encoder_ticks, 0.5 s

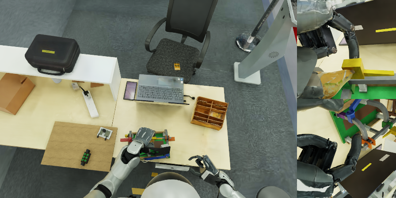R joints 2 -49 29 -117 -4 -9 -15, 257 -182 237, 4 95 -30, 92 9 39, 37, tips 26 106 128, 18 149 137, 2 107 74, -19 110 78, -39 109 74. L joints -29 -6 -34 -103 -59 -44 31, 396 16 207, 11 -24 -97, -99 7 -13, 14, tips 56 -118 110, 56 -139 128, 28 -105 68, 7 -114 72, -12 -119 68. Camera 74 43 1320, 46 1 -89, 5 -100 1
2074,1488,2377,715,2003,1941,1875,37,26,106,128,18,149,137,2,107,74,-19,110,78,-39,109,74,1723,1978,1656,873,1381,1544,2397,14,56,-118,110,56,-139,128,28,-105,68,7,-114,72,-12,-119,68

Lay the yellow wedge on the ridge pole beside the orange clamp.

2074,1488,2377,715,2003,1941,1875,40,26,107,127,18,149,136,2,107,74,-19,110,78,-39,109,74,1725,1945,1663,926,1330,1570,2364,0,56,-118,111,56,-139,127,28,-105,68,7,-114,72,-12,-119,68
